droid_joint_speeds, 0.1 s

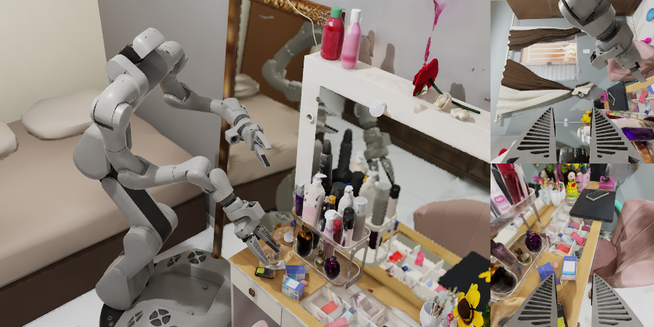R joints -61 12 -5 -124 4 -70 -22, 534 -183 277, 67 -10 -74, -17 -98 -2, 64. L joints 80 29 -8 -126 57 -38 -6, 444 33 543, 65 -76 1, 2 0 -100, 68. Camera 904 -1463 1579, -28 78 -56, 94 34 0

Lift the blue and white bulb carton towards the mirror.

[0.34, 0.14, 0.09, 0.52, -0.01, 0.03, -0.11, 0.46, -0.54, 0.27, 0.19, 0.11, 0.24, -0.20, -0.04, 0.44]
